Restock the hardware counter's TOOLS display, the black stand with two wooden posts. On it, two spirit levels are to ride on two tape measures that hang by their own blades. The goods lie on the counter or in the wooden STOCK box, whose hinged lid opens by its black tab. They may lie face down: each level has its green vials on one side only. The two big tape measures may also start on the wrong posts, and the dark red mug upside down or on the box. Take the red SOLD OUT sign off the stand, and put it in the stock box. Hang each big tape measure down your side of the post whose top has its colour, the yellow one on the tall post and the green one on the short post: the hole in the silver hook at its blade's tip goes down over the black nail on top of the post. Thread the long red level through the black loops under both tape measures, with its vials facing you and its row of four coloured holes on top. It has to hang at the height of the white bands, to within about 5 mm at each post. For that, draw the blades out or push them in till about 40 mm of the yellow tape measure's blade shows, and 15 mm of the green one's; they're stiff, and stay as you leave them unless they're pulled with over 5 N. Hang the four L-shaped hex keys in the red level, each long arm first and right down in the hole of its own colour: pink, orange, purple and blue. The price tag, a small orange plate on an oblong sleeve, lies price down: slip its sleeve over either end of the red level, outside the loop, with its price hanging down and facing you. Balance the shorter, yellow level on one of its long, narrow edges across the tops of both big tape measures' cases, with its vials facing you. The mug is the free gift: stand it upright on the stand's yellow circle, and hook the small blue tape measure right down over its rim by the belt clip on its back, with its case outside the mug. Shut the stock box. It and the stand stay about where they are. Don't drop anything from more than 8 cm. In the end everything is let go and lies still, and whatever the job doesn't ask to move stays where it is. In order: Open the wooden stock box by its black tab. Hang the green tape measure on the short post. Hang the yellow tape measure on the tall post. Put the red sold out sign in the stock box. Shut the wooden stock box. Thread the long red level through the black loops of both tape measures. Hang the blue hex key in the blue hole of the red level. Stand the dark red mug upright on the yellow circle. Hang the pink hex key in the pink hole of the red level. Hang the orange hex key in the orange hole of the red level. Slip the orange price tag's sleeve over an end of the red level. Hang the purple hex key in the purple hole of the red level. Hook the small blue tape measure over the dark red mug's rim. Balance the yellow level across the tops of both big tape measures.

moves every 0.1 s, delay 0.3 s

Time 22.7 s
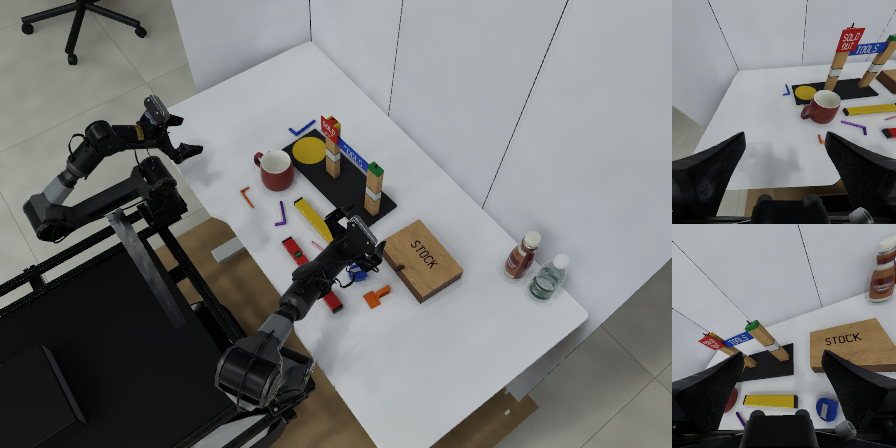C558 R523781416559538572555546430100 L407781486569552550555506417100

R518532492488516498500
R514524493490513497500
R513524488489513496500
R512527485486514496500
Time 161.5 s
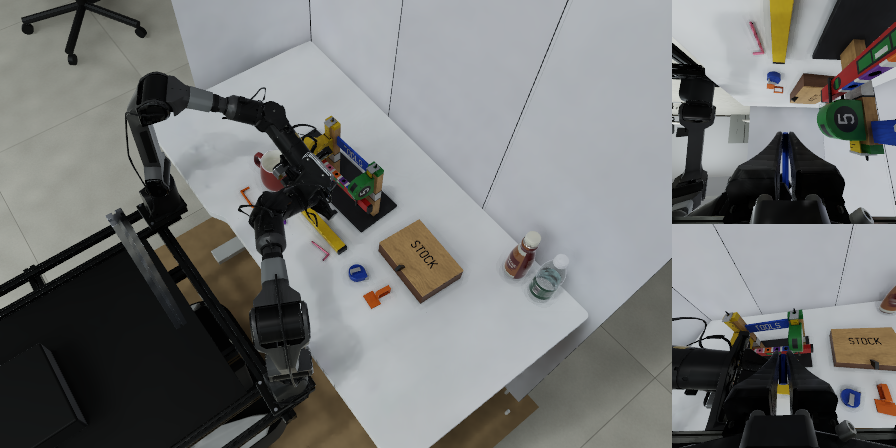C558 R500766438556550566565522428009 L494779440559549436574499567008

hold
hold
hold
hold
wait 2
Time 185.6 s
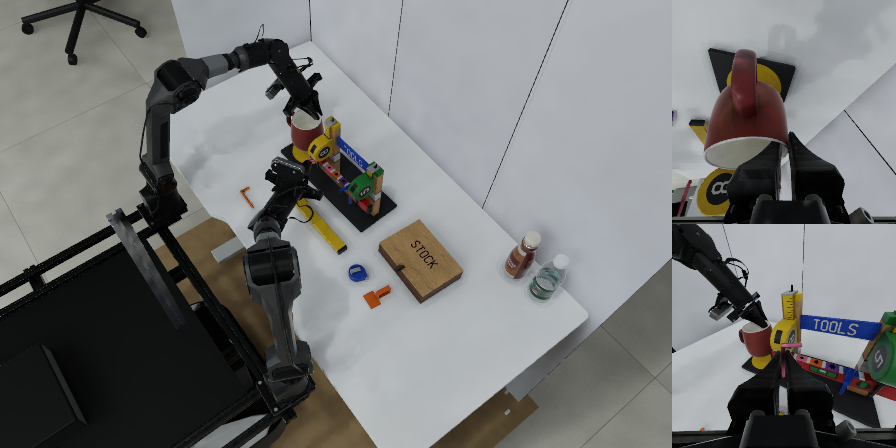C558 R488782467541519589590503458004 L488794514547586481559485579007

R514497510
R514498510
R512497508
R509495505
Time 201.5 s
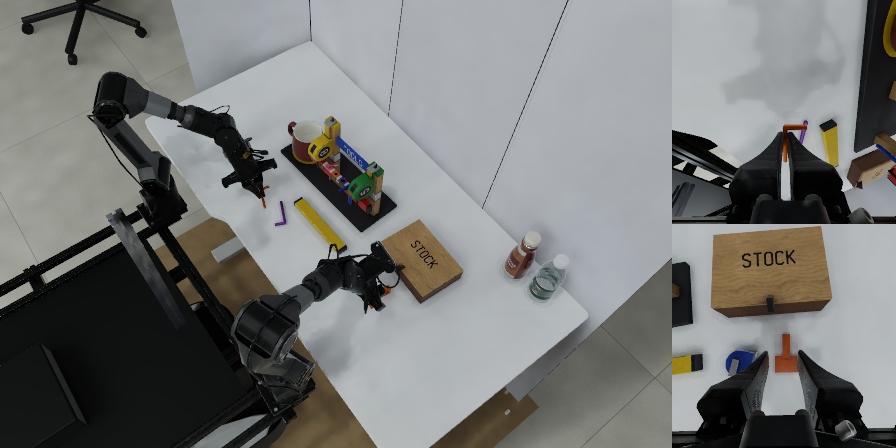C558 R527813394544586526549501413036 L452813461532593483594471521005

R502504498 L532486492509515481496
R501502498 L531485492510515481496
L530484493511515481496
L530483494512514481496
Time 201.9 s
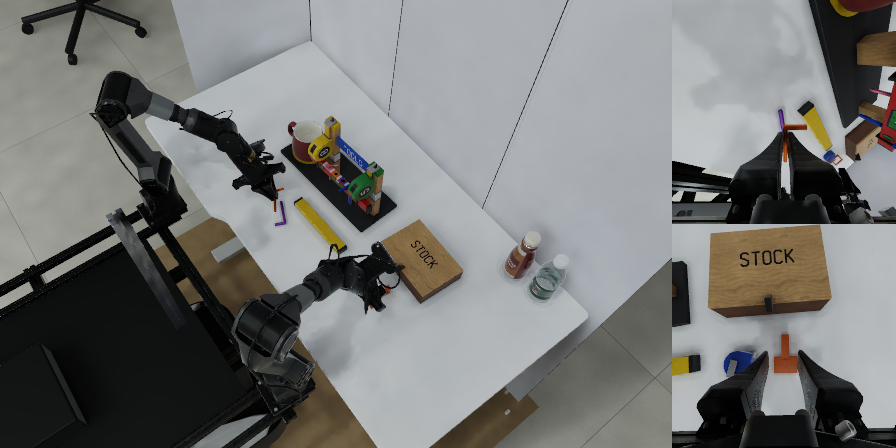C558 R527814393544587524548500412036 L461811458546587483588453500005

L529482494513513481496
L529481495514512481496
L528480495515512481496
L527479496516511481496
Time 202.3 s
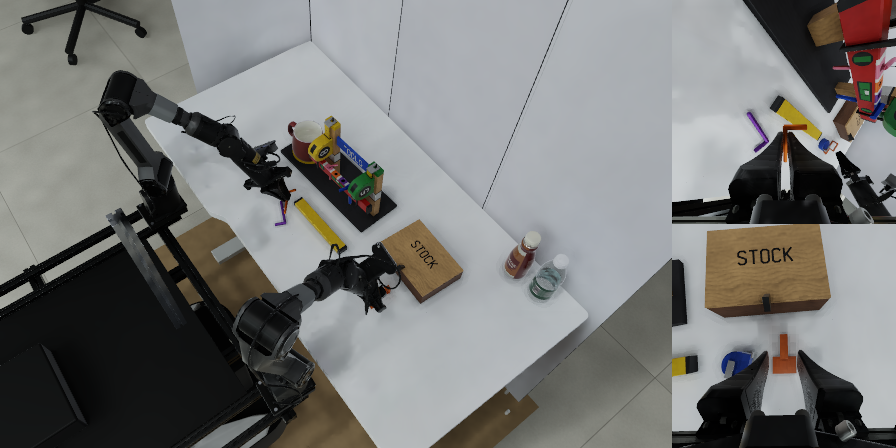C558 R527814393544587524548500412036 L469808456559579484576439480005

L526478497517510481496
L525477498518510481496
L523477499519509482496
L521477499520508482496
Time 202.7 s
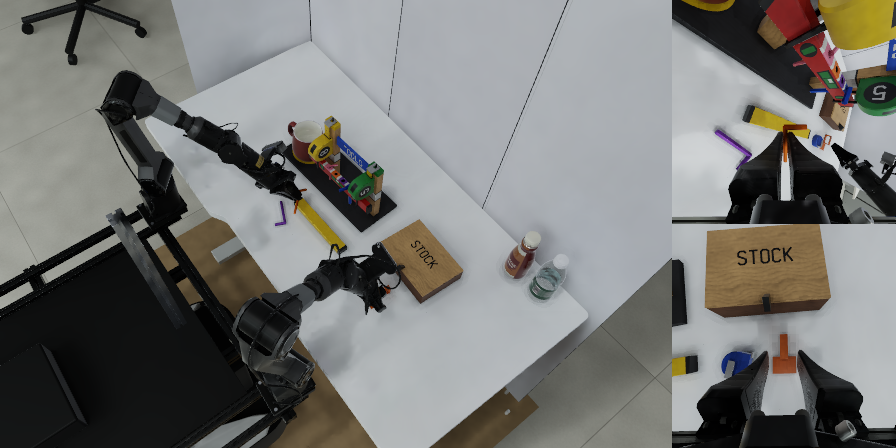C558 R527814393544587524548500412036 L476805454571569488561431461005

L519478500521506483496
L518478502521505484496
L516479504522504485496
L515479503522503486496
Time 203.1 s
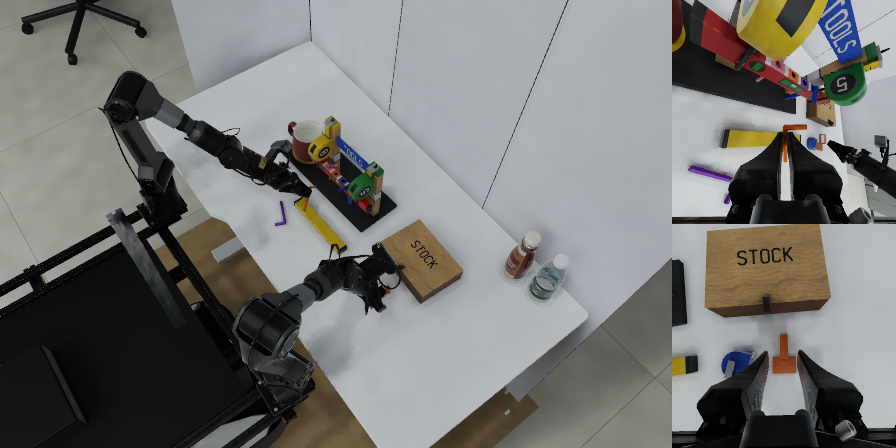C558 R527814393544587524548500412036 L482800454582557492542431441005

L511483502515501490496
L509484503514501491496
L508483503513501491496
L508482503514501491496
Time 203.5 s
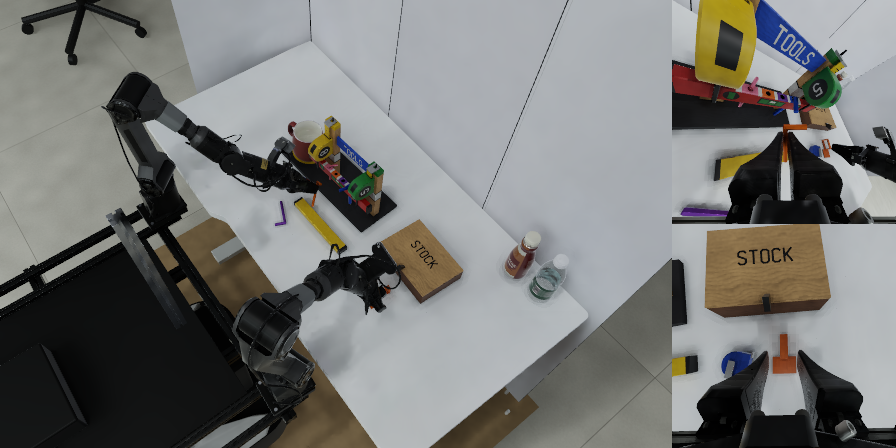C558 R527814393544587524548500412036 L486796455588547500531442424005

L507486502510500493496
L506487503510499494496
L506486503511499493496
L506484503513499492496
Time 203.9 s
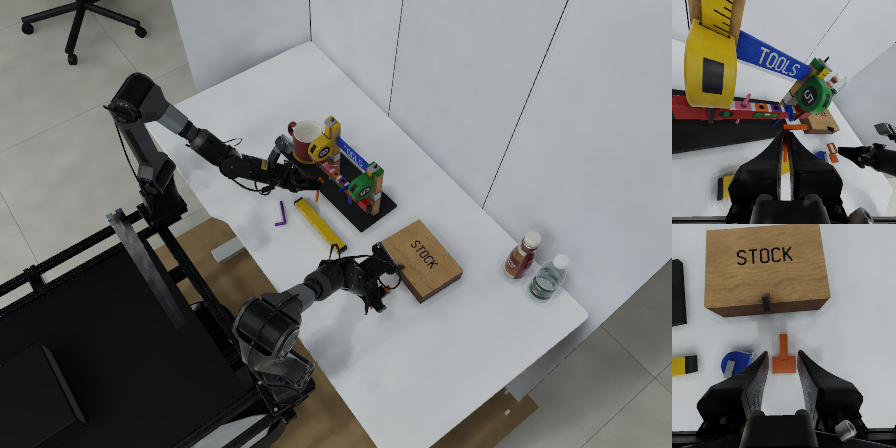C558 R527814393544587524548500412036 L488794456591541504526451417005

L506484503511500493496
L504487502507500495496
L503491501503500497496
L503492500
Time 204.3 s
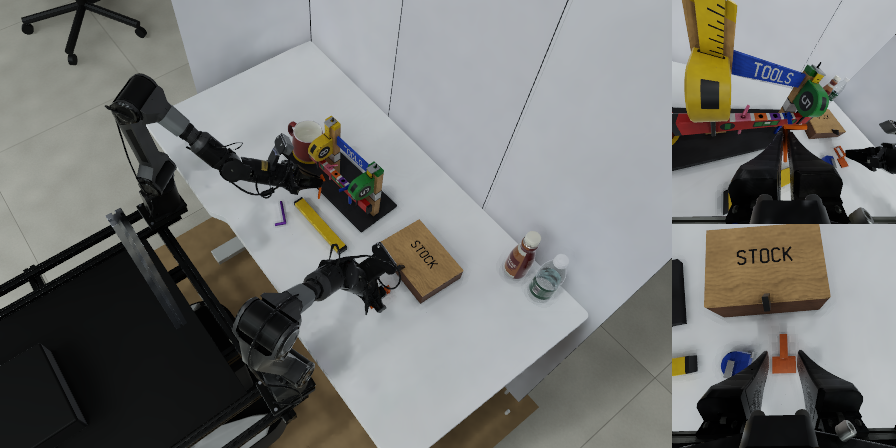C558 R527814393544587524548500412036 L489792457593535509524461411005

L503492499
L503492499
L503493499
L502494500
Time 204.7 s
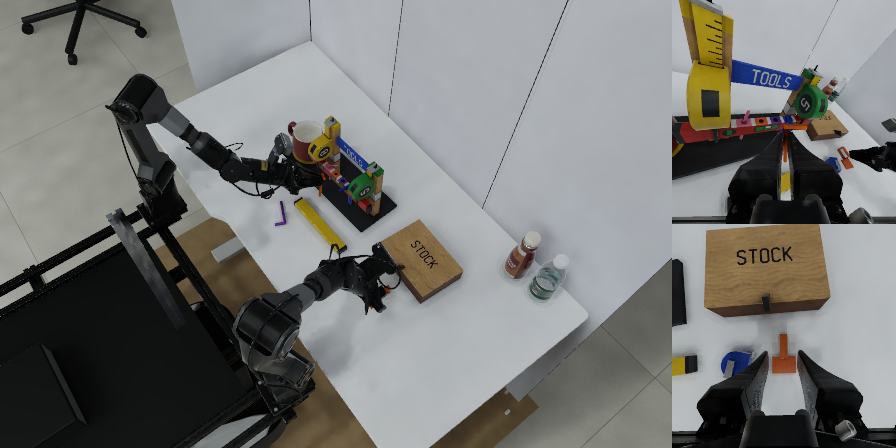C558 R527814393544587524548500412036 L489791457593534510523463410005

L501497500
hold
hold
L501494502507499497496
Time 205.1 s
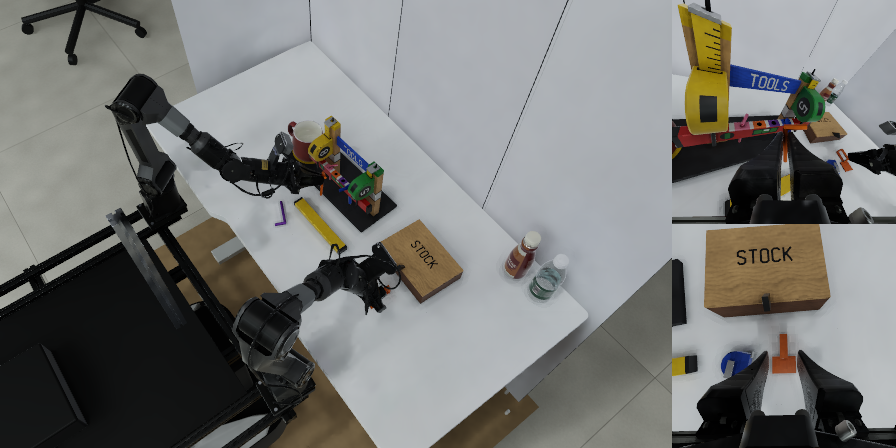C558 R527814393544587524548500412036 L490790457594533510523463410005

L502490504515498495496
L504487508521497494496
L506487511524496494496
L511487515523496495496
L514489517520496496496
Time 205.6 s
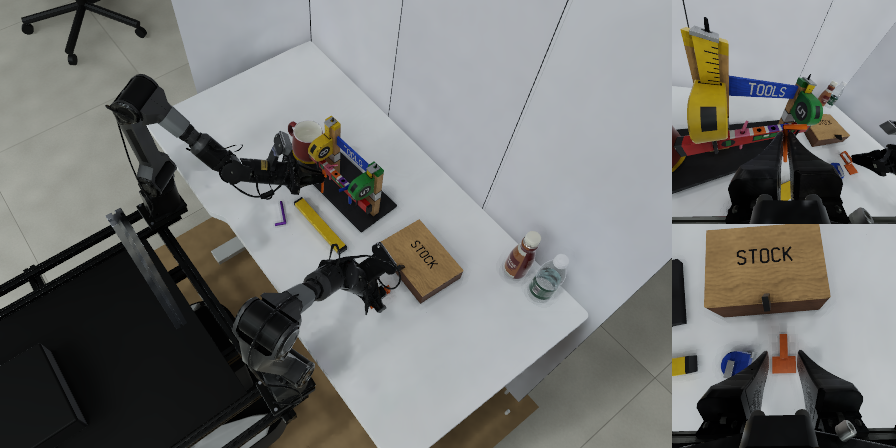C558 R527814393544587524548500412036 L491786459595525516522476405005

L514491516516497497496
L512497516512498498496
L510501514509498499496
L508504512506499499496
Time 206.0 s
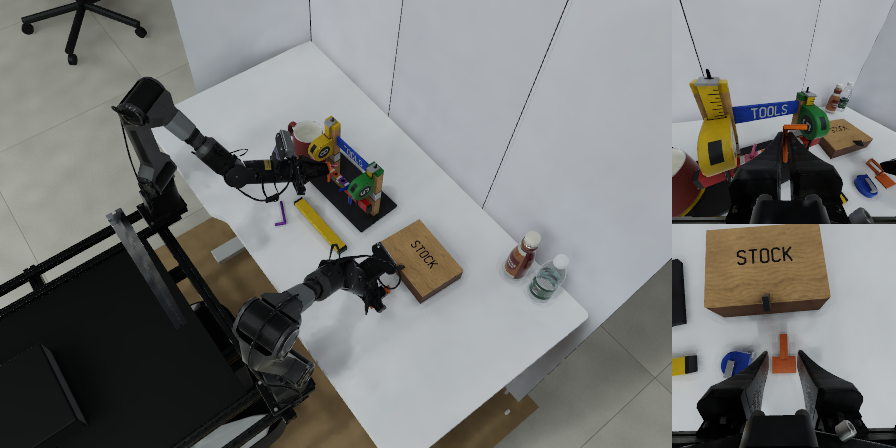C558 R527814393544587524548500412036 L495783463596517523524494403005

L505503508504499500496
L503504507
L503506507
L503507508
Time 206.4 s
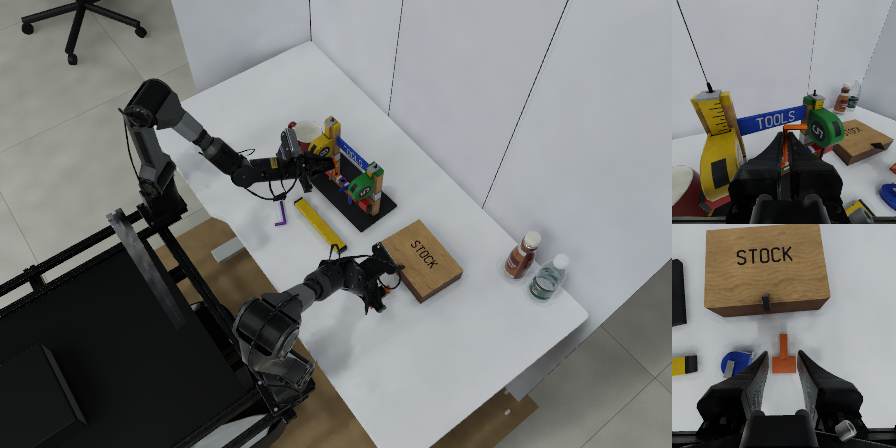C558 R527814393544587524548500412036 L498783466596514525525502403005

L502508509
L501507507
L500506506
L499506504
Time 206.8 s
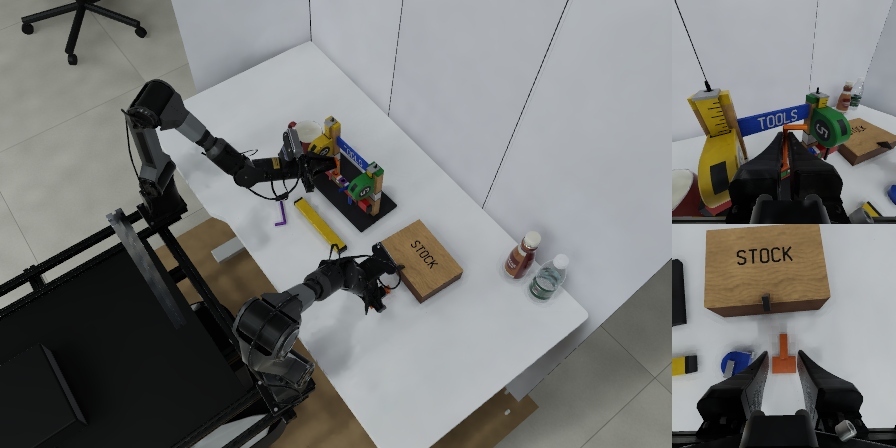C558 R527814393544587524548500412036 L499785467596513525525503403005

L499505504
L499505504
L499505504
L499505503
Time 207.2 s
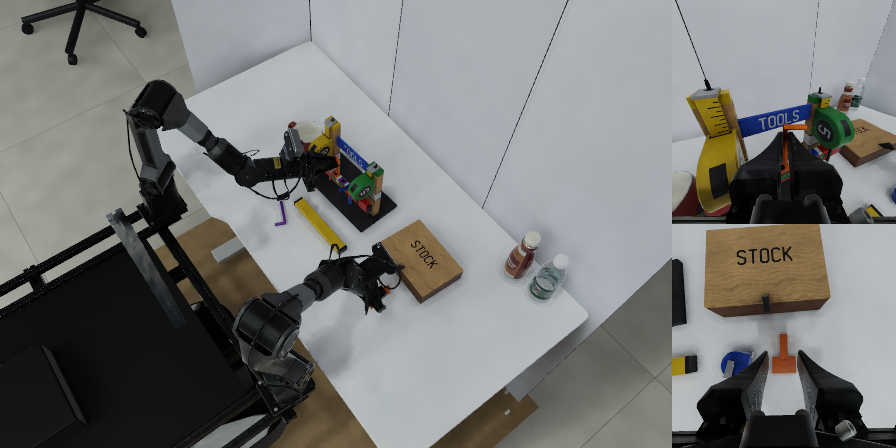C558 R527814393544587524548500412036 L499785468596513525525502403005

L499503502
hold
hold
hold
hold
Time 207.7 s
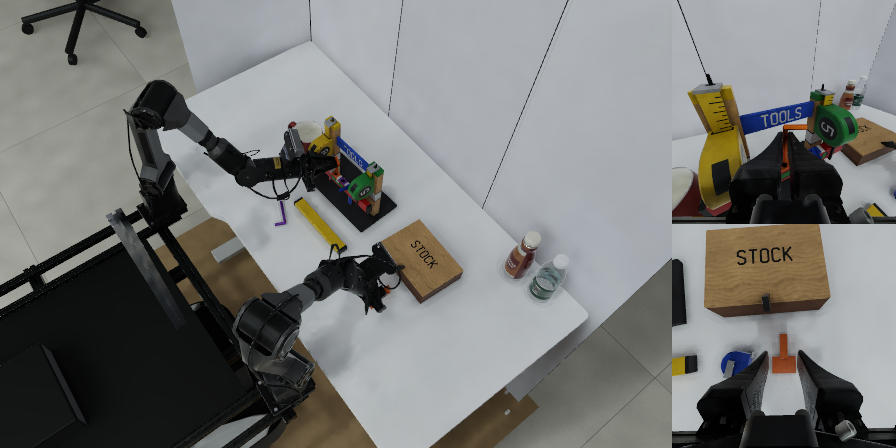C558 R527814393544587524548500412036 L499786469596514526526502403005

L499502500
L498503500
L498502500
hold
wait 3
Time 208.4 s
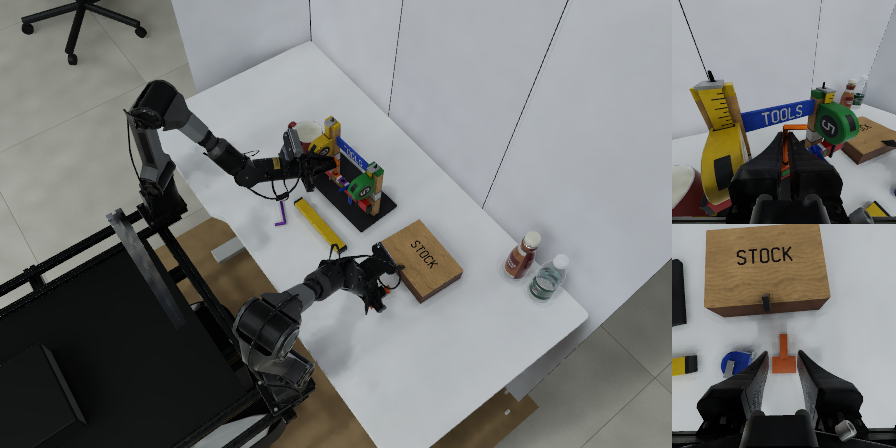C558 R527814393544587524548500412036 L498787469596514526526502403005

L500502500
L500505500
L500506500
L500507500
L500507500
L500509500
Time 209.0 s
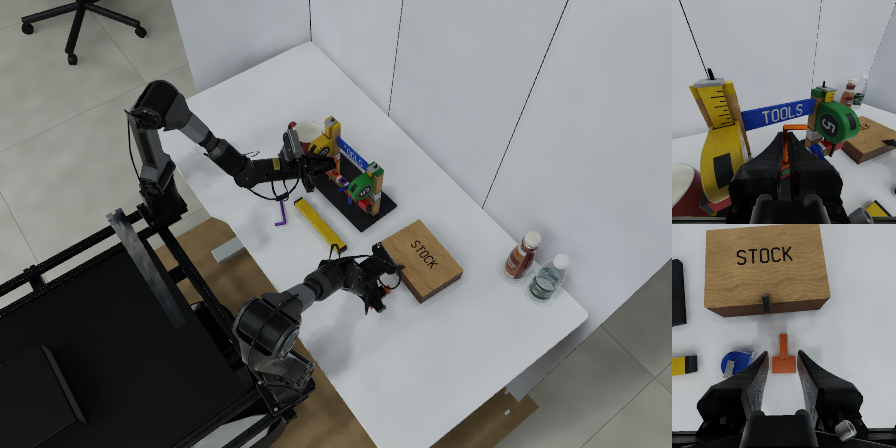C558 R527814393544587524548500412036 L498788469596514526526502403005

L500506500
L501507500
L501508501
L501507500
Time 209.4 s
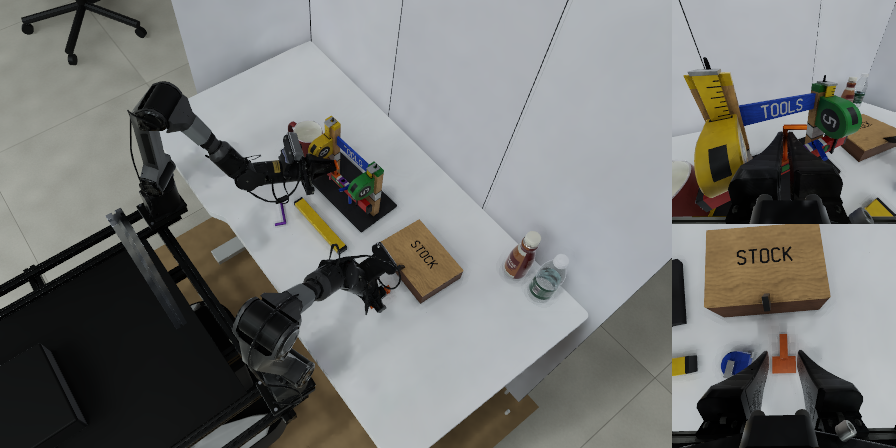C558 R527814393544587524548500412036 L498790469596514526526502403005

L500507501
L500507501
L500506501
L500503501
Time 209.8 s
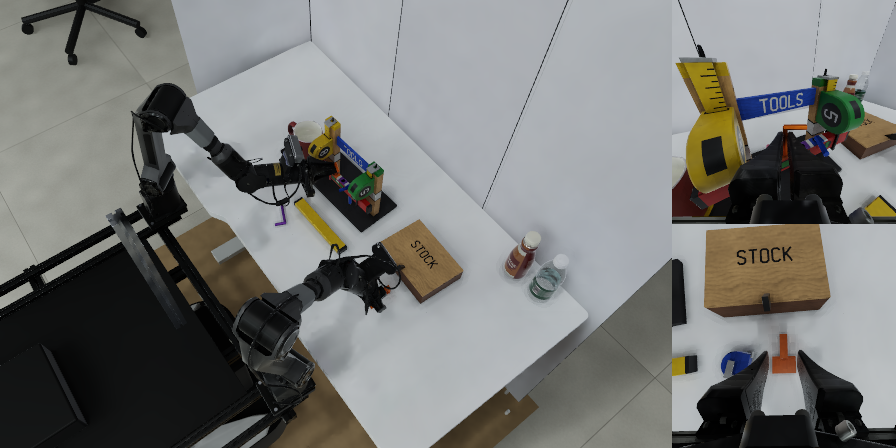C558 R527814393544587524548500412036 L498792469596514526526502403005

hold
L500500501500500499514
L500501501500500499509
L500501501500500500505
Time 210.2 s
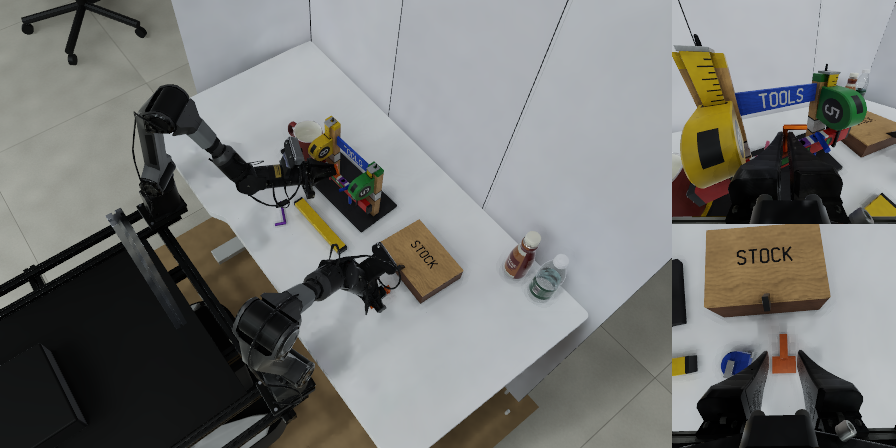C558 R527814393544587524548500412036 L498794469596514526525502403005

hold
hold
hold
L497500499
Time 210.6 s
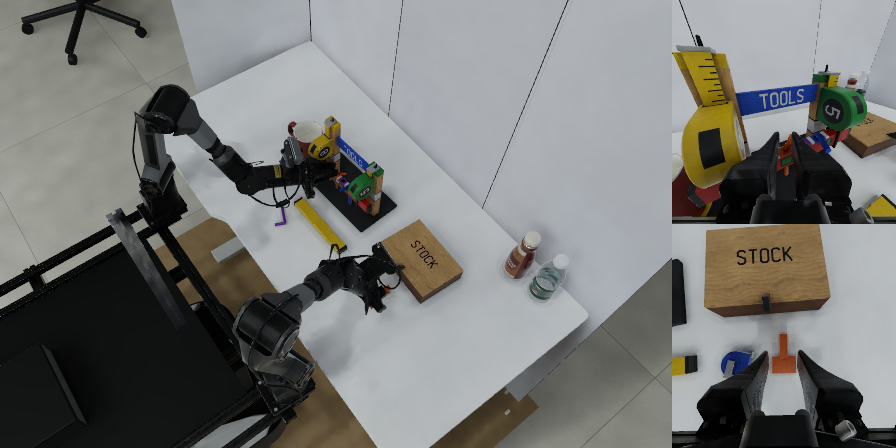C558 R527814393544587524548500412036 L498794469596513526525502403015

L495500498
L492499497
L491497498
L490495497
L490494496
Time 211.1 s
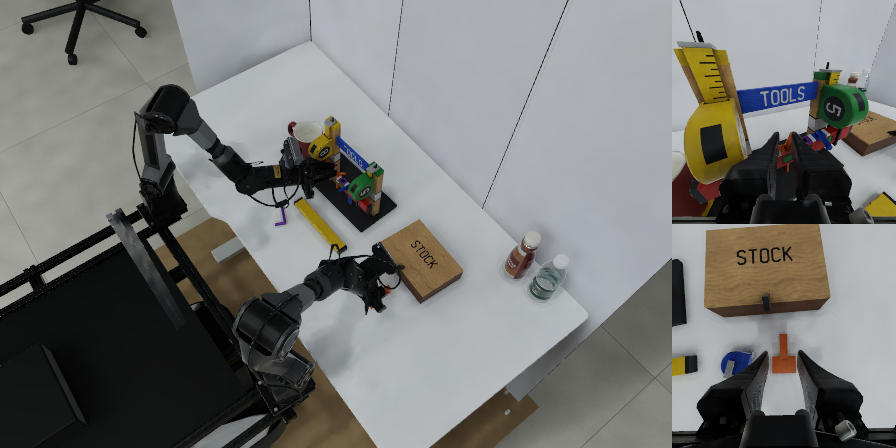C558 R527814393544587524548500412036 L497795469596514526526503403015

L490493496
L490493496
L490493496
L490493496
